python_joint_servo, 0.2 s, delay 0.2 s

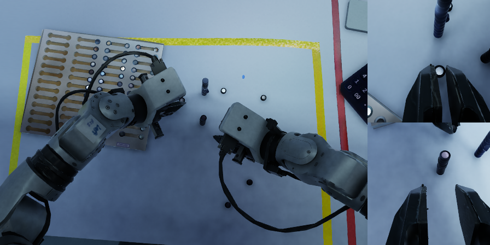R joints -47 -60 63 -16 56 25 8, 263 -49 52, 32 65 -69, 89 -45 -1, 24. L joints -45 41 -44 5 -30 39 -27, 322 29 27, 33 -63 -70, -89 -47 1, 9. Camera 155 -1 689, 19 3 -98, 3 -100 -3
right.servo_j([-0.820, -1.039, 1.098, -0.271, 0.977, 0.431, 0.144])
right.gripper.move(0.024)
left.servo_j([-0.785, 0.711, -0.759, 0.083, -0.516, 0.684, -0.475])
left.gripper.move(0.009)

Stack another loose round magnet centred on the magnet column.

right.servo_j([-0.721, -1.138, 1.108, -0.342, 0.932, 0.340, 0.147])
right.gripper.move(0.025)
left.servo_j([-0.740, 0.764, -0.709, -0.109, -0.584, 0.794, -0.406])
left.gripper.move(0.000)
